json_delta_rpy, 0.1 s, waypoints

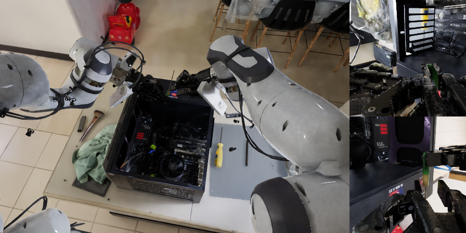R 578 30 285, 0 79 -62, 0 62 79, 30. L 543 69 264, 0 -79 -62, 0 62 -79, 11. Camera 56 -62 966, 51 10 -85, 19 -98 0

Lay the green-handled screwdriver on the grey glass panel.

{"right": {"position": {"x": -0.6, "y": 12.1, "z": -8.0}, "rotation": {"roll": 0.0, "pitch": 0.0, "yaw": 0.1}}, "left": {"position": {"x": 0.1, "y": -0.2, "z": 0.4}, "rotation": {"roll": -0.1, "pitch": -0.1, "yaw": 0.0}, "grip": 0.00}}
